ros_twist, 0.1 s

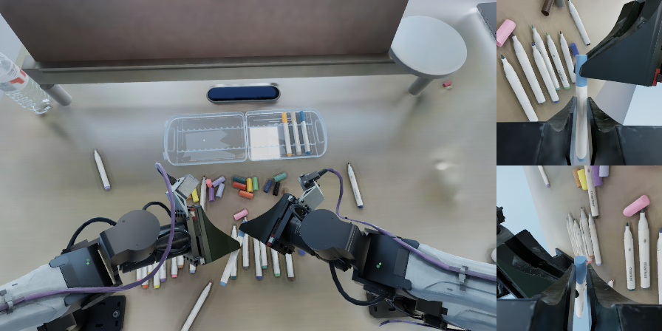R 152 -8 104, 48 71 -52, -22 -48 -85, 11. L 123 27 107, 27 -87 -42, -19 -47 86, 11. Camera 80 4 646, 35 -3 -94, -5 -100 1

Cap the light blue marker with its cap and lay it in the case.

right_twist: {linear: {x: 0.000, y: 0.000, z: 0.000}, angular: {x: 0.00, y: 0.00, z: 0.00}}
right_gripper: {position: 0.000}
left_twist: {linear: {x: 0.000, y: 0.000, z: 0.000}, angular: {x: -0.04, y: 0.01, z: -0.01}}
left_gripper: {position: 0.000}
